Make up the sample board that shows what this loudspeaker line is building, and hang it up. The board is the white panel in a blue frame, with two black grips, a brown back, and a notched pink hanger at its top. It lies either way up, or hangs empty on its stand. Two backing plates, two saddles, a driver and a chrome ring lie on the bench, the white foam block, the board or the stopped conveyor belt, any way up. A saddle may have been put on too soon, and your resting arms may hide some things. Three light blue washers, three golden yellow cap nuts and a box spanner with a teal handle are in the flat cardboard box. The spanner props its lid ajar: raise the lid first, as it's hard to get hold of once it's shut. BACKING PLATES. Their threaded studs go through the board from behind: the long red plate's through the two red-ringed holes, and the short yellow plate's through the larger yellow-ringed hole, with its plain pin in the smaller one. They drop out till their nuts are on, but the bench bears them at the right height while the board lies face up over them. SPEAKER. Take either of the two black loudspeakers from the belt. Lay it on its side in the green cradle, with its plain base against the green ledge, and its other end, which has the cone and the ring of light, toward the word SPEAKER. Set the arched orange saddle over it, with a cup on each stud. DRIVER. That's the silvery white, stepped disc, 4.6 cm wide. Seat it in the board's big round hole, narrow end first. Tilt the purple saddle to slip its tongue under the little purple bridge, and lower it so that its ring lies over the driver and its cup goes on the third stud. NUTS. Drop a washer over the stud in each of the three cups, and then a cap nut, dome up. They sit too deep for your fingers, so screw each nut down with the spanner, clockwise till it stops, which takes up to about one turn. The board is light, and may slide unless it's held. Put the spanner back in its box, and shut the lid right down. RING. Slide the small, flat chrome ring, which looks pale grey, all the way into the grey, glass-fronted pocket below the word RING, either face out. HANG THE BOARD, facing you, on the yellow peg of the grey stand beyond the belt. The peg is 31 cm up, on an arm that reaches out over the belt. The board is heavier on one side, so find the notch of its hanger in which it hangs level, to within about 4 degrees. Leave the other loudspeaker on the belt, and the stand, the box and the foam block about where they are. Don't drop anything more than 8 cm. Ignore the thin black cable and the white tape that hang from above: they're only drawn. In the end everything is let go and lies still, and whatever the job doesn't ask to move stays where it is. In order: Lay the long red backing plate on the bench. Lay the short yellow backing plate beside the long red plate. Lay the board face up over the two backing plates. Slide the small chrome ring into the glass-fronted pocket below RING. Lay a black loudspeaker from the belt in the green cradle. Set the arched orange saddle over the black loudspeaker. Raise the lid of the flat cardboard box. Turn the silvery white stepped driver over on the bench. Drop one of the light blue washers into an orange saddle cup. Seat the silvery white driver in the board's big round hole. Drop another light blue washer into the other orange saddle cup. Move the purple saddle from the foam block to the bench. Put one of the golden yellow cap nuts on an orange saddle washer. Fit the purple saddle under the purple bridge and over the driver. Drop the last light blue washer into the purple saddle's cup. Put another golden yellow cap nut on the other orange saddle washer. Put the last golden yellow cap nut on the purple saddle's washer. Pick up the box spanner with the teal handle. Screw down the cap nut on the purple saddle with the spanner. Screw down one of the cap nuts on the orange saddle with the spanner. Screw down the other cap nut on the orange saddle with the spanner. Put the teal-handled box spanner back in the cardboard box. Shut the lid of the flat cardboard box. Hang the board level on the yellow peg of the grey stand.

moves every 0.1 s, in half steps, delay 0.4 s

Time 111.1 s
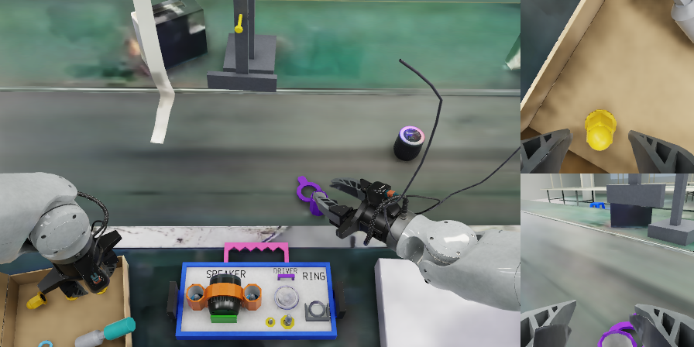C554 R536691375431524568572507570045e614620285 L428709334499600499426499433041e405584286

L499500501500500500460
L500500500500500500474
L501500499500500500483
L501500499500500500483
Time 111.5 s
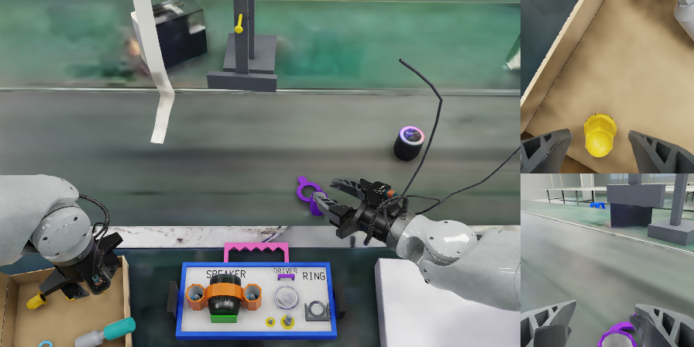C554 R536691375431524568572507570045e614620285 L428710334500600499426499433034e405585287

L500500500500500500483
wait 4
R501502501499496487510 L500470500
R500502503497492473510 L500438500
R500494508498488464506 L523424498500500497490
R500492508497486460500 L544426495497500497490
R501492510497482460500 L574448490493504493490
